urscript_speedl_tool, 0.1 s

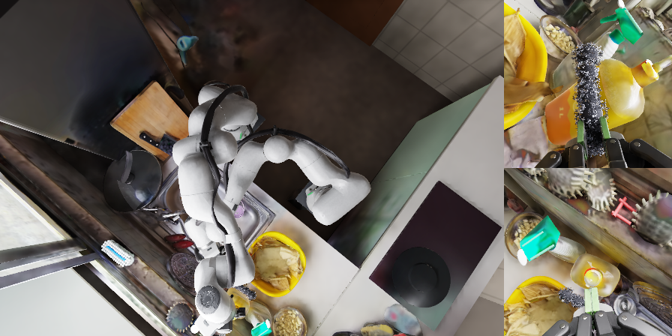R -76 1062 -398, 12 88 -45, -99 9 -10, 2. L -99 1236 -315, 46 35 -82, -37 -76 -53, 19. Camera 1418, 0 99 15, 100 0 0

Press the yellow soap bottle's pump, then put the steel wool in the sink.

speedl(in_tool([-0.003, 0.003, 0.000, 0.00, 0.00, 0.00]), a=5) # right
rq_move(251) # right
speedl(in_tool([0.000, 0.000, 0.000, 0.00, 0.00, 0.00]), a=5) # left
rq_move(254) # left
